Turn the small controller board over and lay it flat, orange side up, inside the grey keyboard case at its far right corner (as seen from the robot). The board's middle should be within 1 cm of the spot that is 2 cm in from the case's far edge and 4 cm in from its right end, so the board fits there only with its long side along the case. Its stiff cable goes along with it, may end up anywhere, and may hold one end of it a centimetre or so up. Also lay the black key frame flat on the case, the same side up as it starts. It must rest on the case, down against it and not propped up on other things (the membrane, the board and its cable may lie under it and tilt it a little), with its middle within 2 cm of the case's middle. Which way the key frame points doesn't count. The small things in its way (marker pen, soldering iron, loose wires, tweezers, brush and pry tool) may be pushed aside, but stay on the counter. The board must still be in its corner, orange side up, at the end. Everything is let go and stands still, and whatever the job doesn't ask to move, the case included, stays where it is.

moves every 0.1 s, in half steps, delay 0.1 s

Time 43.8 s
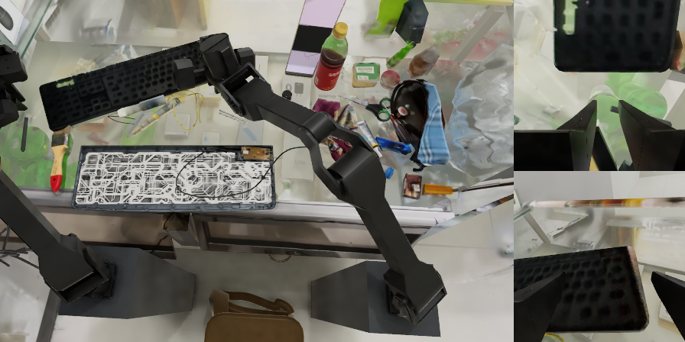C571 R468683388456546577590522538085 L367687355516599505540498408021

hold
hold
hold
hold
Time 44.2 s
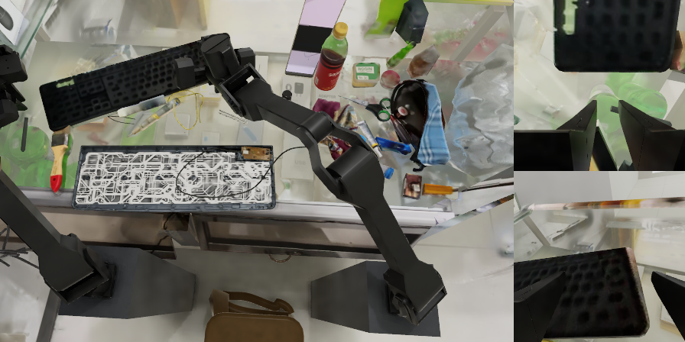C571 R468683388456545578590523537085 L367687355516599505540498408021

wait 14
R500510502 L504510501
R496518501 L510522501
R495524503 L514528502
R495526503 L514526504
R495524503 L512526504
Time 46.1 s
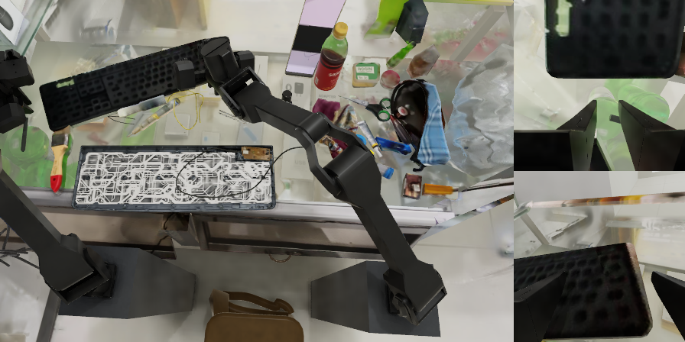C571 R468687389457546578590522537085 L369691355516599505540498408021

R495520505 L512526504
R496518501 L508520501
R486508498 L510510503
R477498493 L513500506
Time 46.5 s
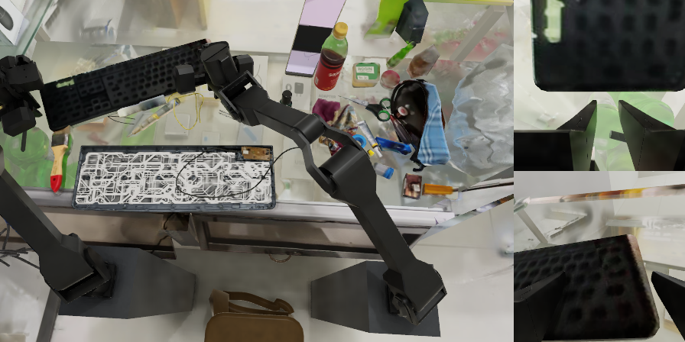C571 R467691389457545578590523537085 L371696355516599505540498408021

R471496490 L517498506
R471498490 L515500506
R467500489 L519498509
R462498485 L521500509
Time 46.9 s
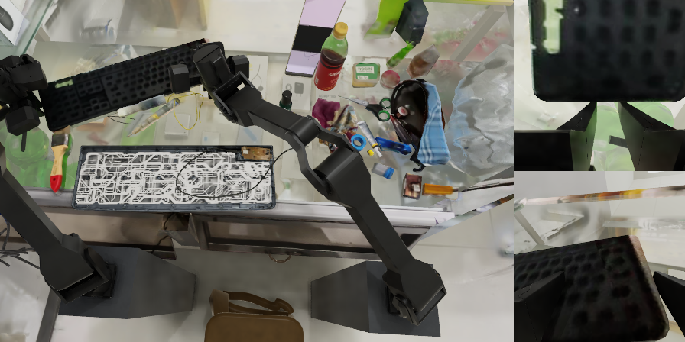C571 R465691390460545580592521534087 L372695356514599505541498409021

R464500483 L521498509
R470494482500494502500 L517496506
R472488480500492502500 L515490506
R473468474499490504500 L516468502501504496500
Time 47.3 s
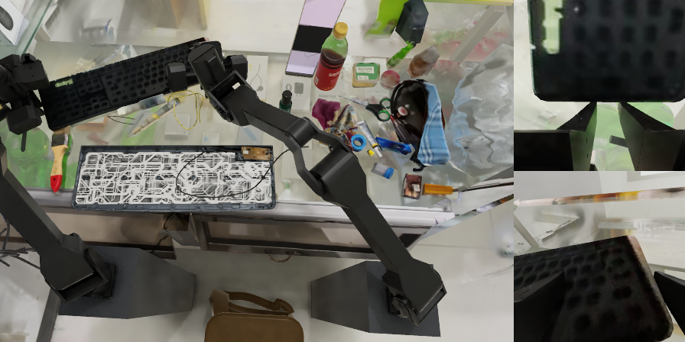C571 R465691391464546581593519531087 L372695356512599504541499409021

R476448468499490504500 L518450498501504494500
R494434441499488504500 L528438484503508496500
R508432410500486502500 L539436467503512496500
R516436397500486502500 L542438457503514496500
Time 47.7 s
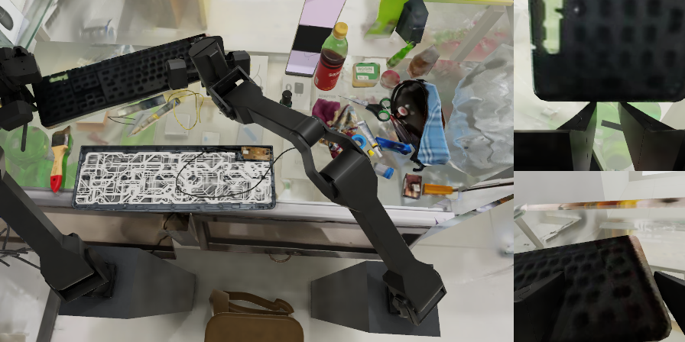C571 R468680383462546580592520533087 L375684352512599504538499408021

R516434395499486504500 L542438457501514496500
R516434397499486504500 L542436459501514496500
R516432397500486502500 L544436458503514496500
R516432399502486502500 L542438455503512496500
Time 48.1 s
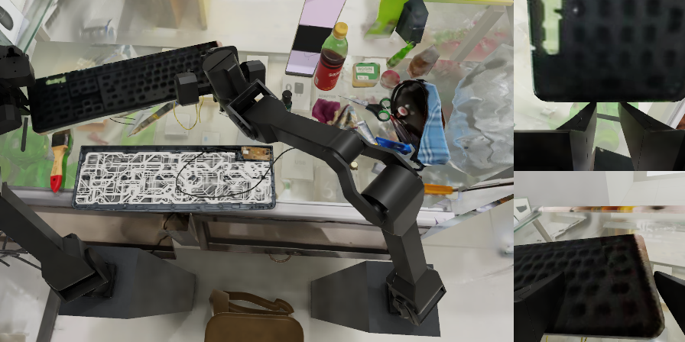C571 R475668368459546579591520536087 L379673344512599503532498405021

R516432397501486504500 L542438455501512496500
R503460434499488504500 L533462476501508494500
R486484468500490502500 L521486495501506496500
R480496485500492502500 L514500504
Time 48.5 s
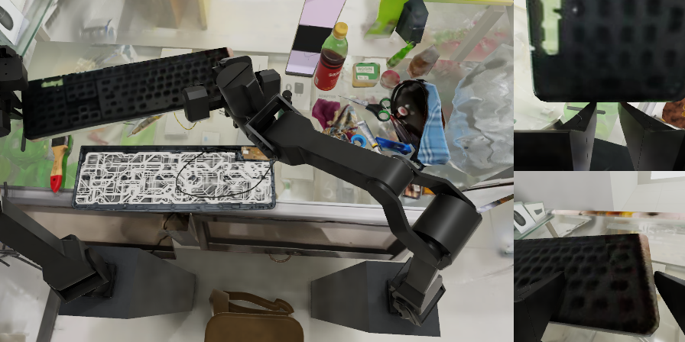C571 R481658355457545578590519539087 L384663337512599502527499404021

R478494485499492504500 L513498506
R478494485499492504500 L513498506503502494500
R478494485499492504500 L514500504503502494500
R478496485499490504500 L514500504
R478494485499492504500 L516500504
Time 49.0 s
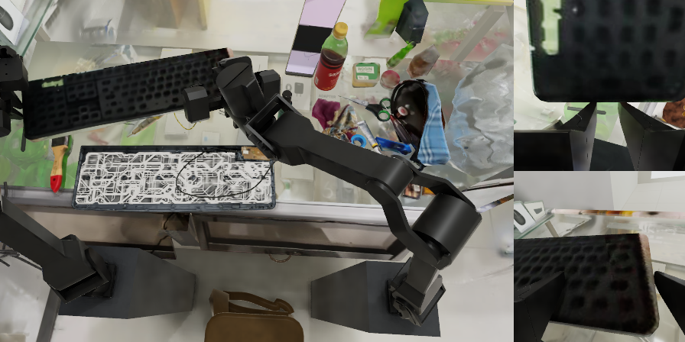C571 R480658355457546578590519539087 L384663337512599502527499404021

R480494485500492502500 L516498504
R480494485500492502500 L515498506
R478494485499492504500 L516498504
R478492487501492504500 L514498504
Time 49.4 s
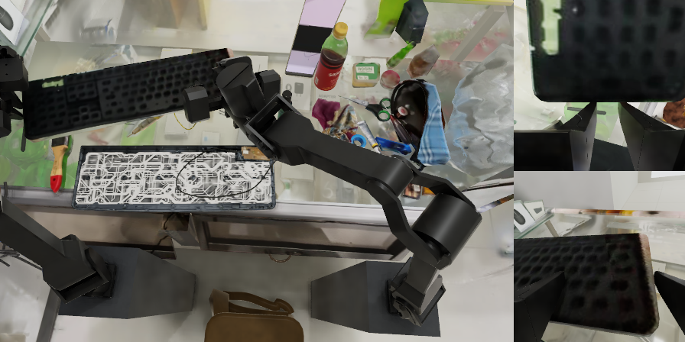C571 R481658355457546578590520539087 L384663337512599502526499404021

R483498476500490502500 L518504498
R488504466499490504500 L521508493501504496500
R491508460499490504500 L523512491501506496500
R491508460499490504500 L523512491501506496500
R489506460499490504500 L524512489503504494500
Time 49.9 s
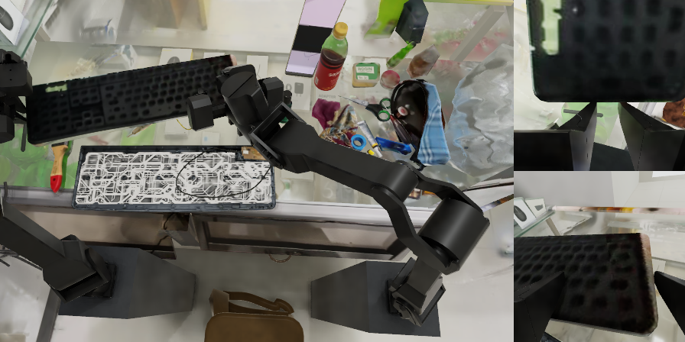C571 R482660351456546577590519540087 L385665335512599502525499403021

R489506460500490502500 L521512491503504494500
R491506462502490502500 L521510491501506496500
R486498470501490504500 L521504497501504496500
R486500472501492504500 L519506494503504494500
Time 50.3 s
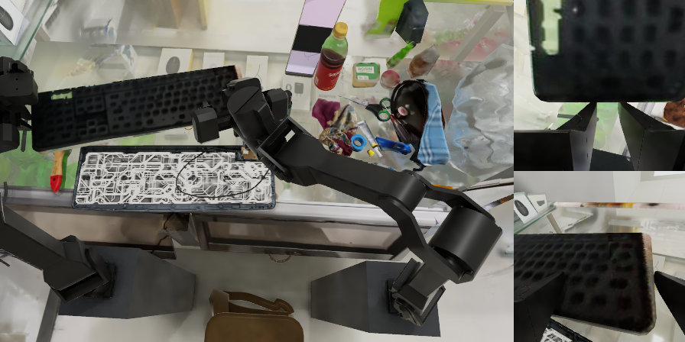C571 R484663347455546577589519541087 L387667332512599501523499403021

R490502468499492504500 L521510491501504494500
R491506460499490504500 L524512489501506494500
R491504462499490504500 L524512489501506496500
R489504460499490504500 L522512489501504496500
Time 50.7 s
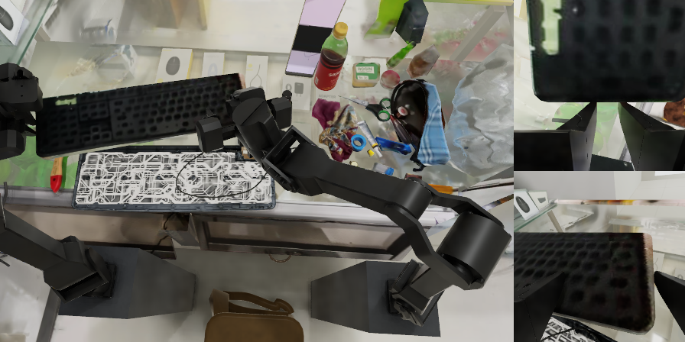C571 R486665342454546576589519542087 L388670330512599501521499402021

R493506463499490504500 L522512489501504494500
R493506463499490504500 L524512489503506494500
R488500472501492504500 L519506496503504496500
R488498472501492504500 L519506494
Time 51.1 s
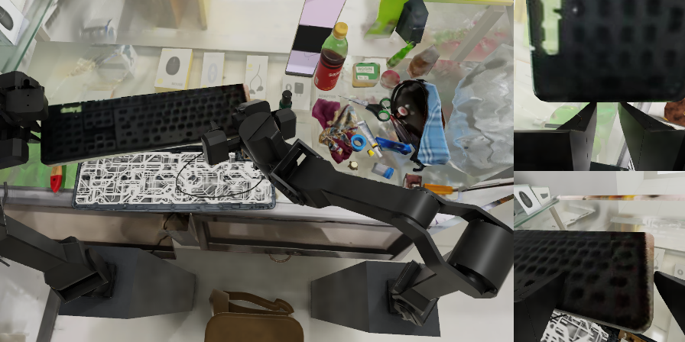C571 R488667338453546575588519543087 L390672328512599501520499402021

R488500468499490504500 L521508491501504494500
R493504465499490504500 L524512489501506494500
R493506463499490504500 L521512491501506496500
R493506463499490504500 L524512489501506496500
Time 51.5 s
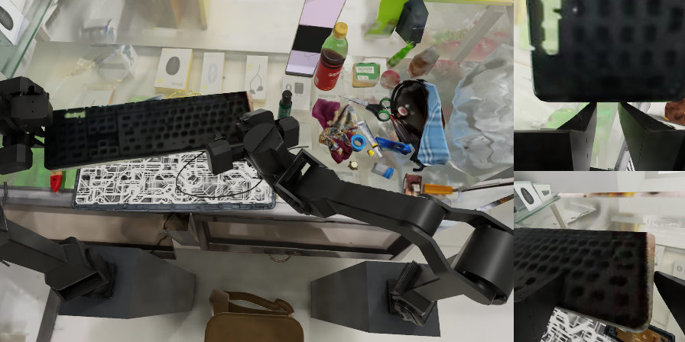C571 R490669333453546575588519544087 L391674325512599501518499402021

R493504463499490504500 L524512487501506494500
R493504463501492504500 L522512489501506494500
R487498474501492504500 L519506494501504494500
R487498474499492504500 L521506495501504494500
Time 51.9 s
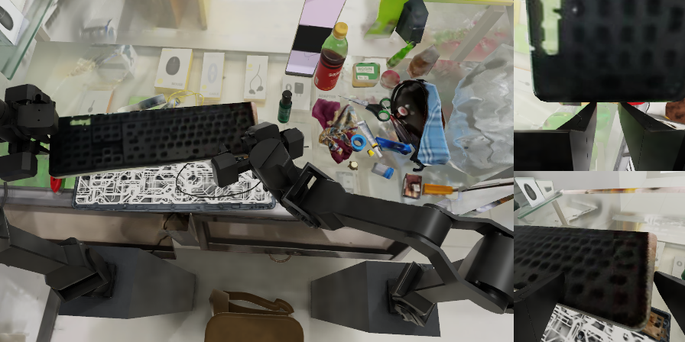C571 R492671328452546575587519545087 L393676323512599500515499401021

R490500470499490506500 L521510491503504496500
R495506463499490504500 L524514487501504494500
R493506463499490504500 L522512487501504494500
R493504465499490504500 L522512489501506494500
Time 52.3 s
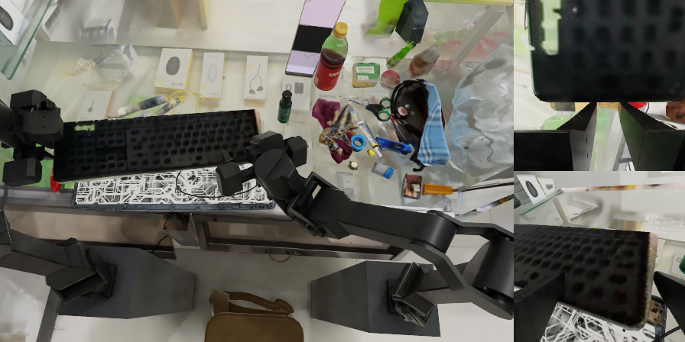C571 R494673324451546574587519546087 L395678320512599500514499401021

R492504467501492504500 L522512489501506496500
R492504467501490504500 L524510489501506496500
R489498474499492504500 L521506493501504494500
R487494476499492506500 L517508492501502494500
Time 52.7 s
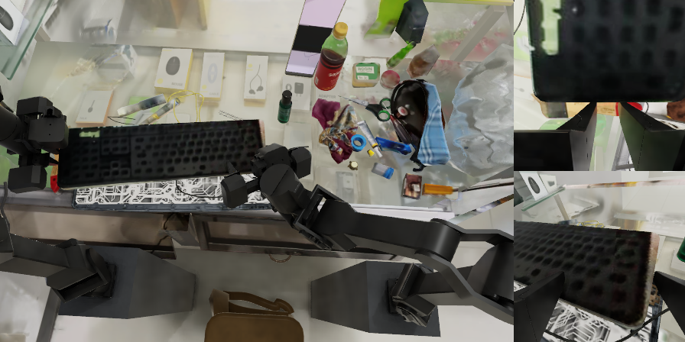C571 R496675320450546574586519547087 L396680319512599500512499401021

R487496476499492506500 L519508493501504494500
R489500474501492504500 L519508493501504494500
R489498476501492504500 L519508493501504494500
R489496478499492504500 L519506493501504494500
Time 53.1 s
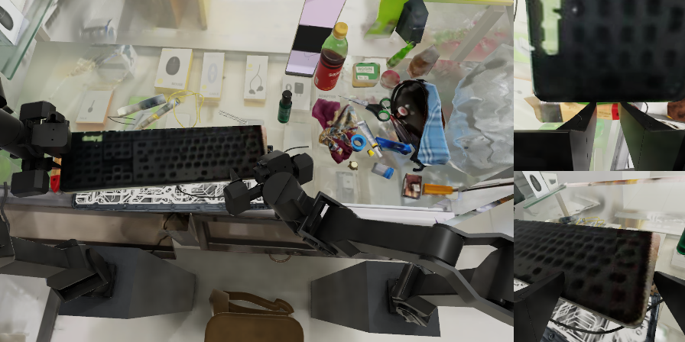C571 R497677317450546573586519547087 L397681317512599501511499401021

R489496480499492504500 L519506494501502494500
R489496480499492504500 L517506496501502494500
R487494480501492504500 L517504496501504494500
R486494482499492504500 L517504496499504494500
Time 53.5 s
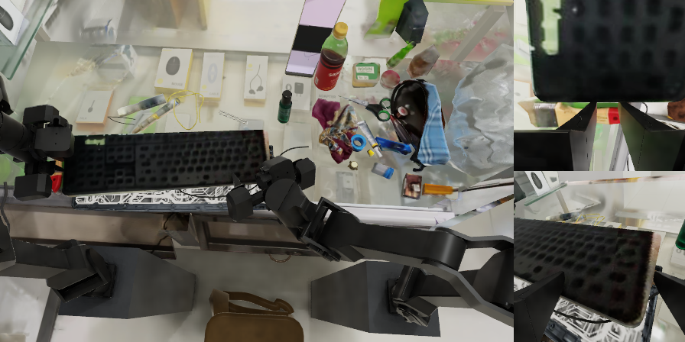C571 R498678315449546573586519548087 L398683316512599501510499400021

R488496484499492504500 L517502496
R488494484499492506500 L517504496
R486494482499492506500 L517504496
R486494482501492504500 L517504496
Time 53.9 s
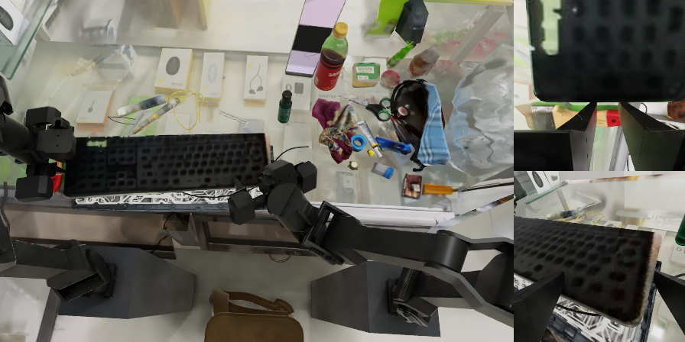C571 R499679313449546573585519548087 L399683315512599500509499400021

R486492484501492504500 L517504496
R486494484499492504500 L515504494
R486494484499492506500 L515504496501504496500
R486494482501492506500 L515504496501504496500
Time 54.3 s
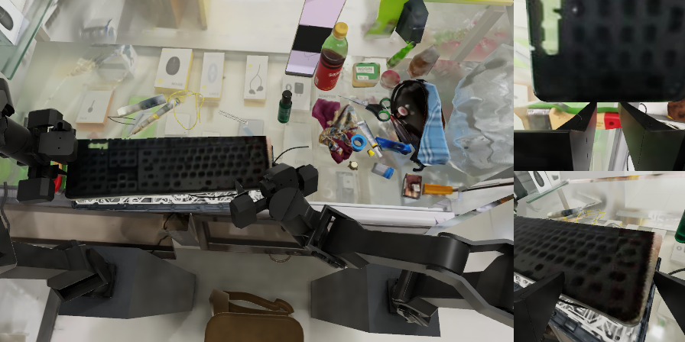C571 R499679312449546573585519549087 L399684314512599500509499400021

R486494482499492504500 L517504496501502494500
R484490488499492504500 L515502496501502494500
R483490492499494506500 L514502498501502494500
R483490492501494504500 L514500500501502494500
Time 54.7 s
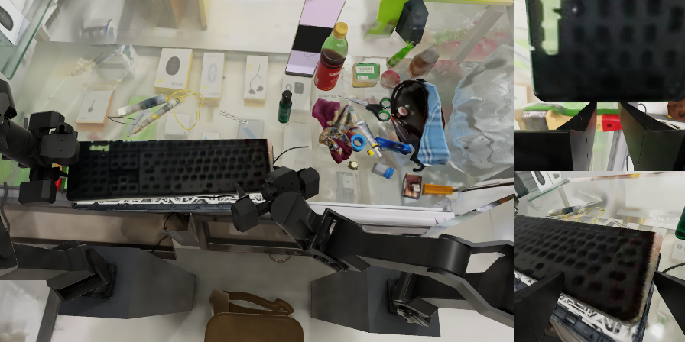C571 R500680310448546572585519549087 L400685314512599500508499400021

R483488492501494504500 L512500500499502494500
R483488492501492504500 L512500502
R483490492499492506500 L514500500501502494500
R483490492499494506500 L514500500501502494500
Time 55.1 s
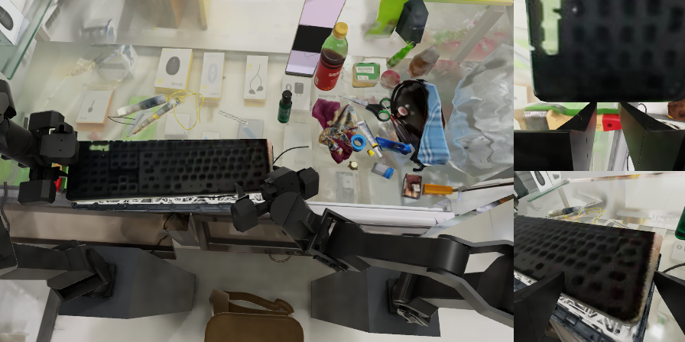C571 R500680310448546572585519549087 L400685314512599500508499400021

R483490492499494504500 L514500498
R483490492499492504500 L514500500
R483490492499492504500 L512500500
R483490492499494506500 L512500500
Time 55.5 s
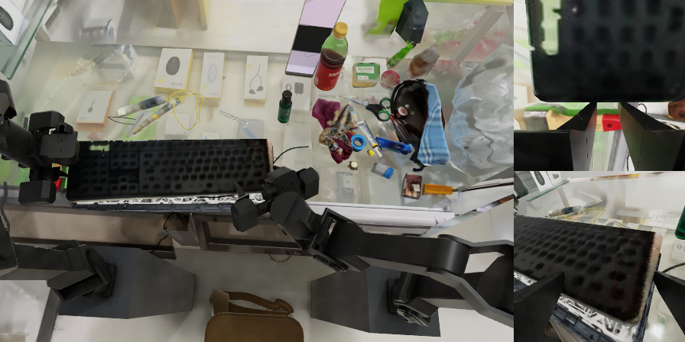C571 R500680310448546572585519549087 L400685314512599500508499400021

R483488492501494506500 L512500500
R483490492501492504500 L514500500
R485490492501492504500 L514500500
R485488492499494504500 L514500500
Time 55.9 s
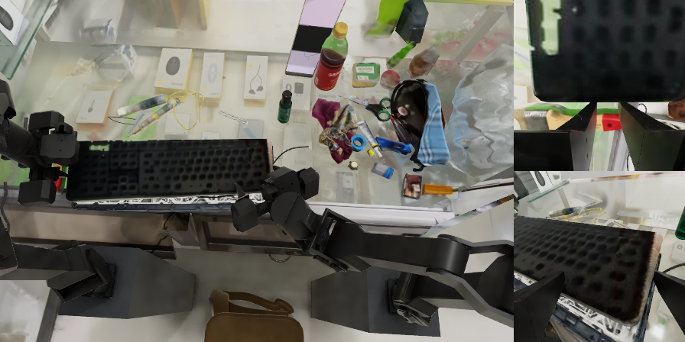C571 R500680310448545572585519549087 L400685314512599500508499400021

R483490492499494504500 L514500500
R483488492499494506500 L514500500
R483488492499492506500 L512500500
R483490492501492504500 L512500500
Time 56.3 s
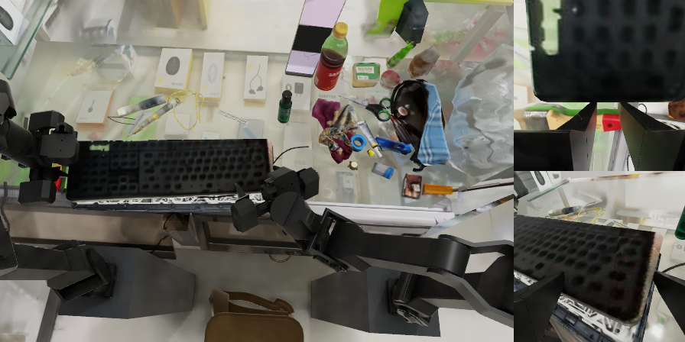C571 R500680310448546572585519549087 L400685314512599500508499400021

R483490492501494504500 L514500500
R483490492499494504500 L514500500
R485490492499494504500 L514500500
R483490492499492506500 L514500500
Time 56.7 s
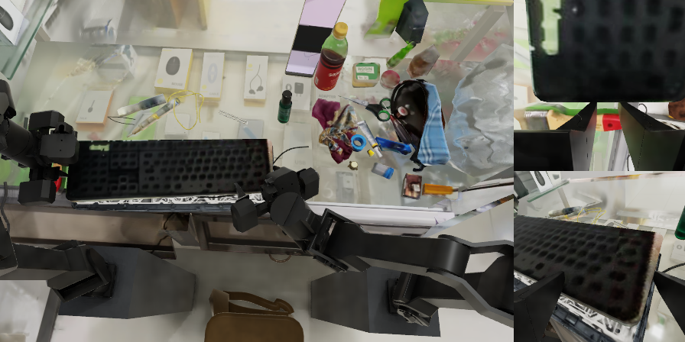C571 R500680310448546572585519549087 L400685314512599500508499400021

R483490492501492506500 L514500500
R483490492501494504500 L514500500
R483490492499494504500 L512502498
R483488492499492504500 L514500500
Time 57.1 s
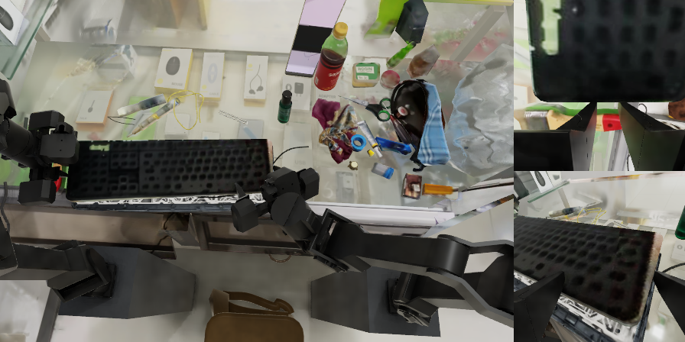C571 R500680310448546573585519549087 L400685314512599500508499400021

R485488494499492504500 L514500500
R483488492499492506500 L514500500
R483490492501494506500 L512502500
R483490492501494504500 L512502500
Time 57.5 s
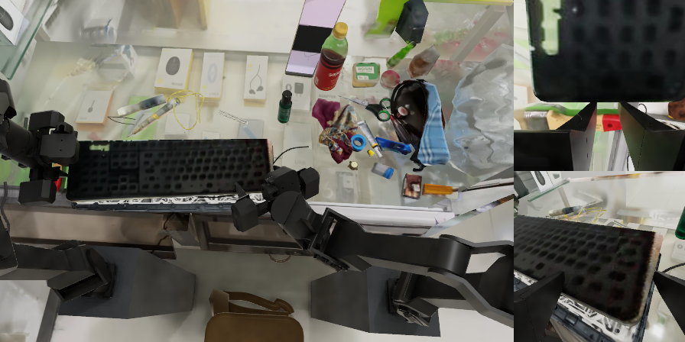C571 R500680310448546572585519549087 L400685314512599500508499400021

R483490492499494504500 L514500500
R483490492499492504500 L514500498
R483490492499492504500 L512500500
R483490492499494504500 L512500500
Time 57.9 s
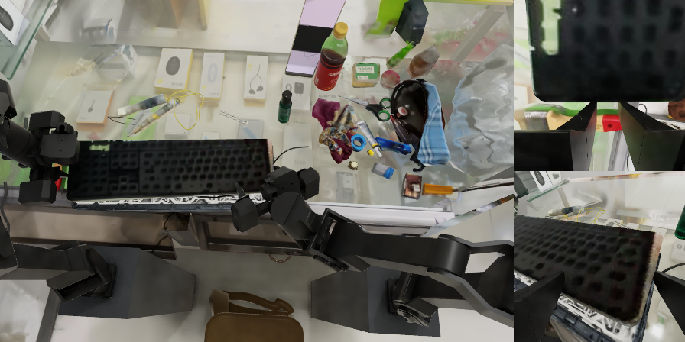C571 R500680310448546572585519549087 L400685314512599500508499400021

R483488492501494506500 L514500500
R485490492501494506500 L514500500
R483488492499492506500 L512500500
R483490492499492504500 L512500500
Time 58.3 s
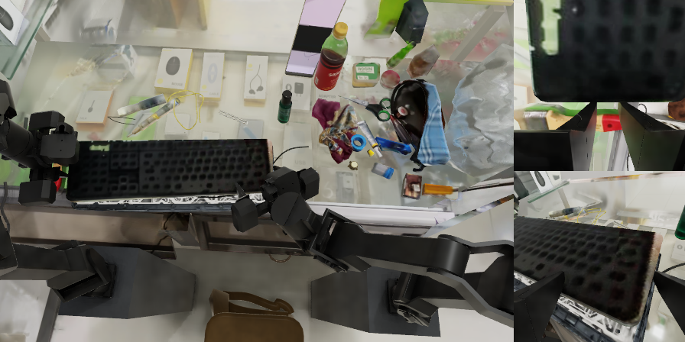C571 R500680310448545572585519549087 L400685314512599500508499400021

R483490492499494504500 L514500500
R483490492501494504500 L514500500
R483488492501494504500 L514500500
R483490492499492504500 L512500500
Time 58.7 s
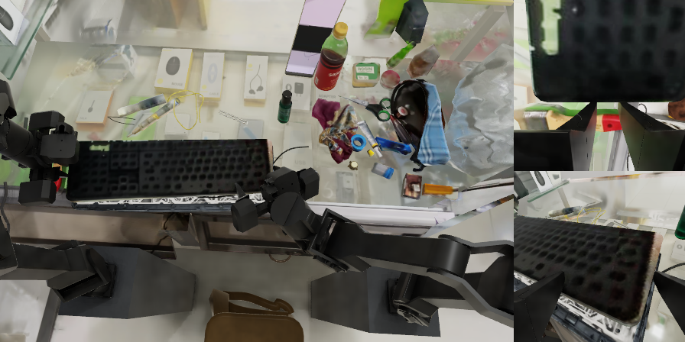C571 R500680310448546572585519549087 L400685314512599500508499400021

R483490492499492506500 L514500500
R483488494499494506500 L514500500
R483488492499494504500 L512500500
R483488492501492504500 L514500500
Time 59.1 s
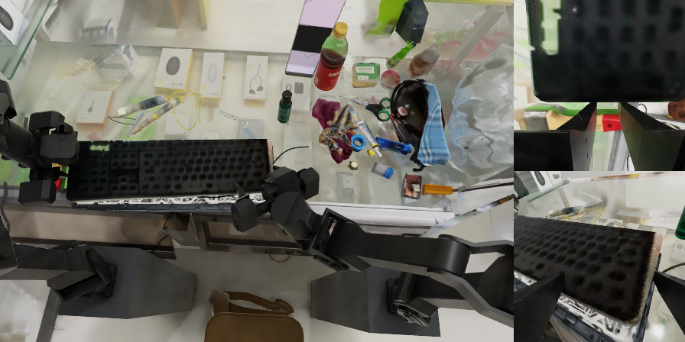C571 R500680310448546572585519549087 L400685314512599500508499400021

R483488492501492506500 L514500500
R483490492499494506500 L514500500
R483490492499494504500 L512498502
R483490492501492504500 L512500500
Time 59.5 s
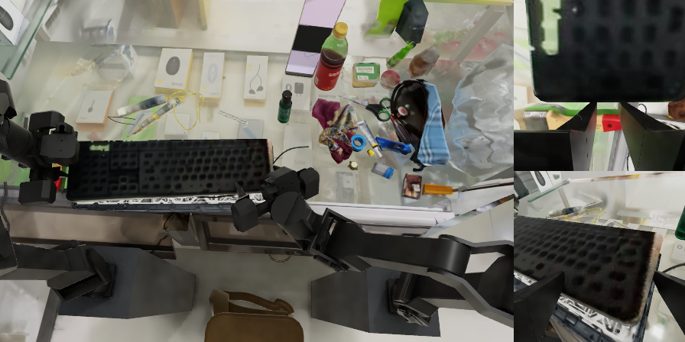C571 R500680310448546572585519549087 L400685314512599500508499400021

R483488492501492504500 L512500500
R483488492499494504500 L514500500
R483490494499494504500 L514500500
R483490492499494506500 L514500500
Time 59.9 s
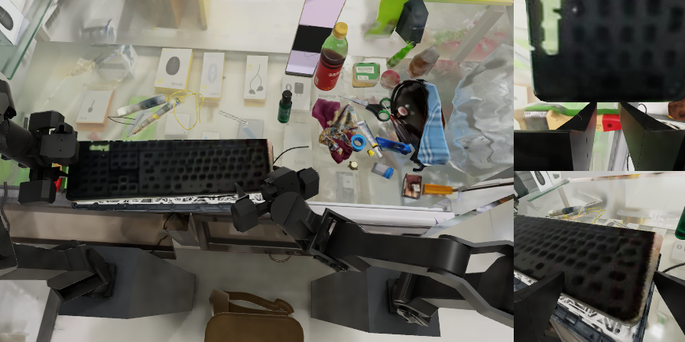C571 R500680310448546572585519549087 L400685314512599500508499400021

R483490492501492506500 L512500500
R485490492499492504500 L512500500
R485490492499492504500 L514500500
R483488492501494506500 L512500500
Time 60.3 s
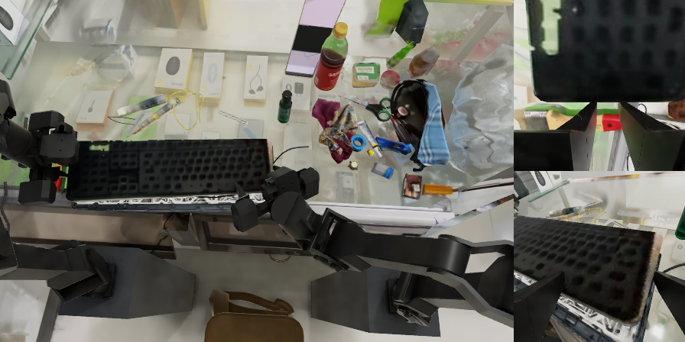C571 R500680310448546572585519549087 L400685314512599500508499400021

R483490492501494504500 L512500500
R488498484499490504500 L519508496
R495504477499490504500 L525514493501504494500
R493512481499490504500 L521522495501504494500
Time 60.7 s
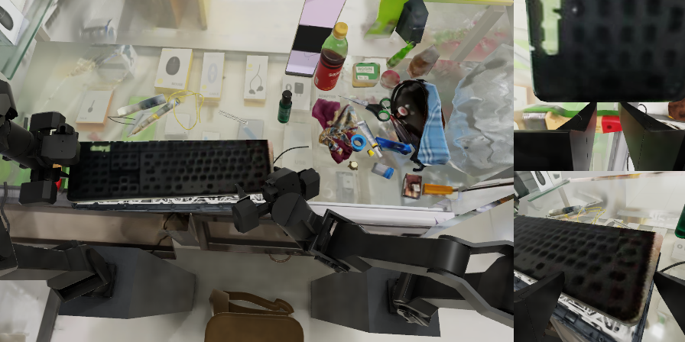C571 R500681310448546572585519550087 L400686313512599500507499400021

R485516488501492506500 L514528498
R485508492501494506500 L512520500
R485504492499492504500 L510514499
R487504494499492504500 L510514499
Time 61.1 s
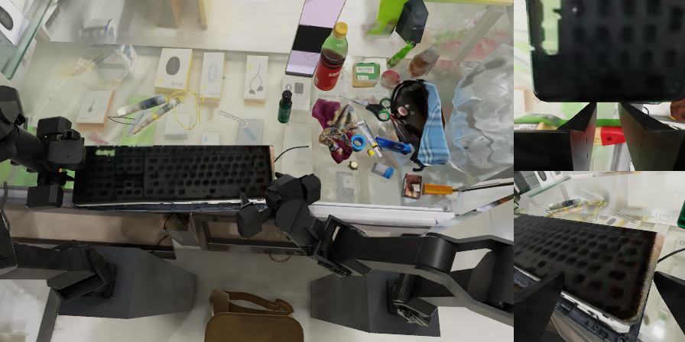C571 R501685308447546571584519551087 L401690313512599501507500400021

R496506497499494504500 L500512498
R506502499501494504500 L492506499
R512494498499494504500 L488496500
R517488496 L482492500
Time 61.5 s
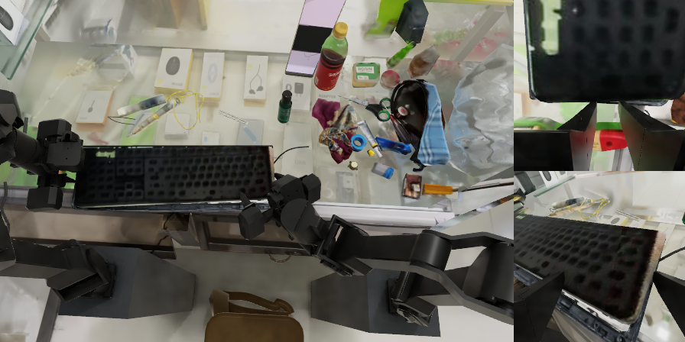C571 R501685307441544568580523555087 L401691313517599500506499400021

R520450499 L478454501500500500540
R526420502 L474422500500500500540
R524402499 L476404501500500500540
R524400499 L476404501500500500530
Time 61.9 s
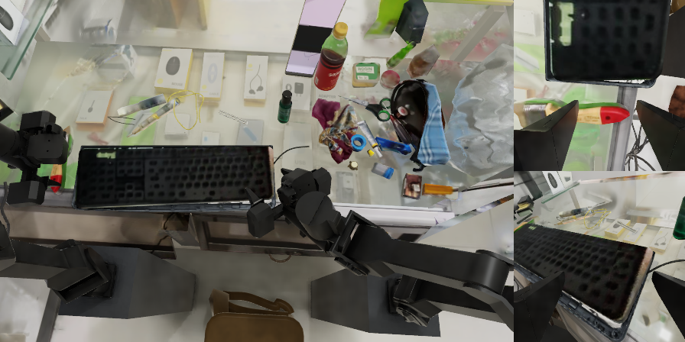C571 R505674307441544567580523555087 L397681313518598500506499400064

R514440498 L486442502500500500516
R504482501 L494480499
hold
hold
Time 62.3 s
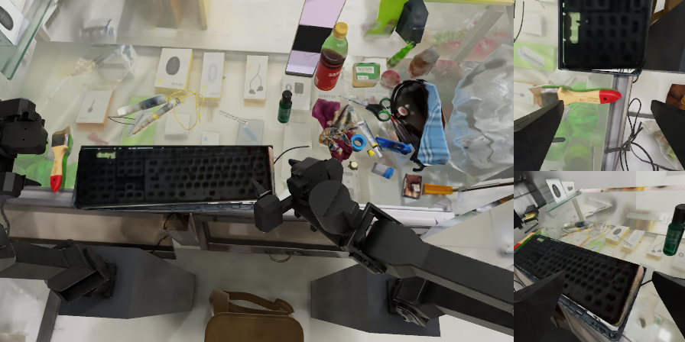C571 R507664308441544567580524555087 L394671313518598500506499400086

hold
hold
hold
hold
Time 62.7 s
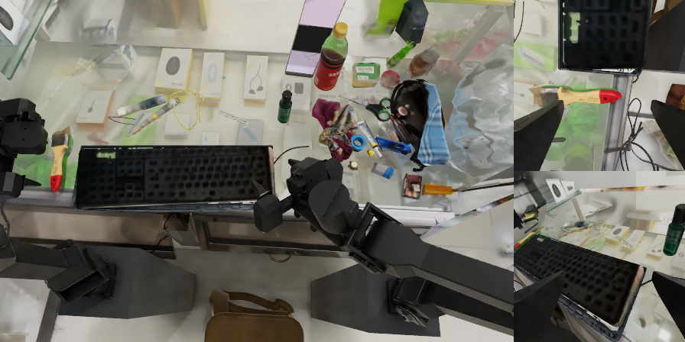C571 R507664308441544567580524555087 L394671313518598500506499400086

hold
hold
hold
hold
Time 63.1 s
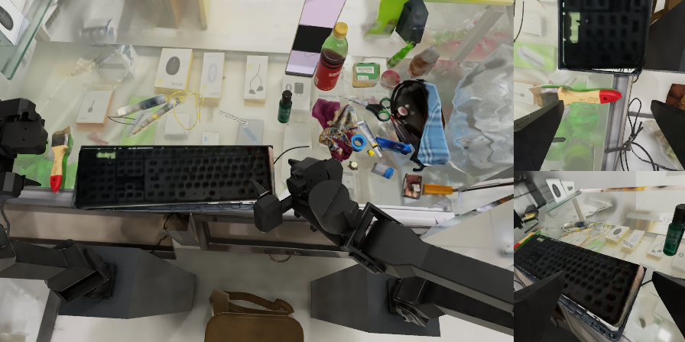C571 R507664308441544567580523555087 L394671313518598500506499400086

hold
hold
hold
hold
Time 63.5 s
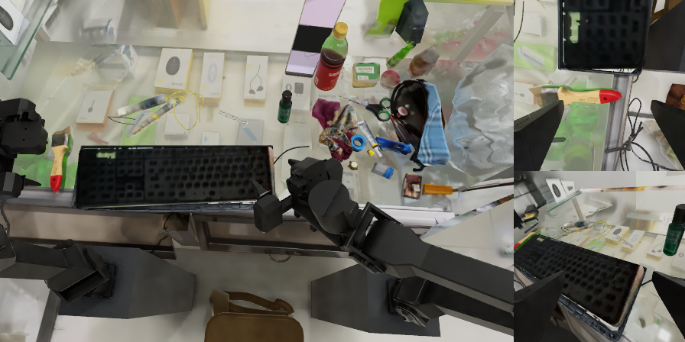C571 R507664308441544567580523555087 L394671313518598500506499400086

done
